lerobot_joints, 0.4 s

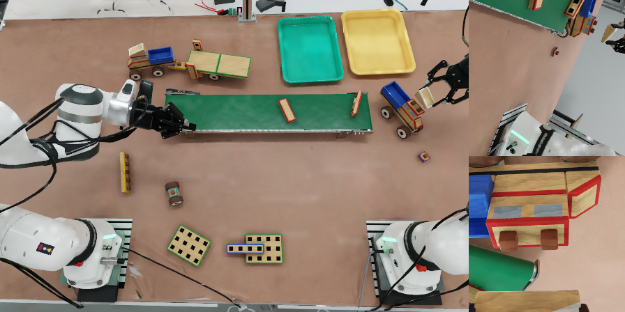R joints 16 20 -42 -115 35 92 23, 452 -595 192, -29 57 -77, -90 -43 2, 63. L joints -17 -11 -4 -155 -91 112 26, 318 164 271, -11 -94 -32, 40 -34 85, 0. Camera -22 4 1024, 31 4 -95, 1 -100 -4
{"right_j1.pos": 15.6, "right_j2.pos": 19.5, "right_j3.pos": -42.0, "right_j4.pos": -114.7, "right_j5.pos": 34.8, "right_j6.pos": 92.0, "right_j7.pos": 23.1, "right_grip.pos": 71, "left_j1.pos": -17.0, "left_j2.pos": -10.9, "left_j3.pos": -4.3, "left_j4.pos": -154.5, "left_j5.pos": -90.9, "left_j6.pos": 112.1, "left_j7.pos": 26.3, "left_grip.pos": 0}

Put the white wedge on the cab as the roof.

{"right_j1.pos": 11.7, "right_j2.pos": 26.7, "right_j3.pos": -40.5, "right_j4.pos": -107.4, "right_j5.pos": 36.9, "right_j6.pos": 83.8, "right_j7.pos": 17.7, "right_grip.pos": 26, "left_j1.pos": -17.0, "left_j2.pos": -10.9, "left_j3.pos": -4.3, "left_j4.pos": -154.5, "left_j5.pos": -90.9, "left_j6.pos": 112.1, "left_j7.pos": 26.3, "left_grip.pos": 0}
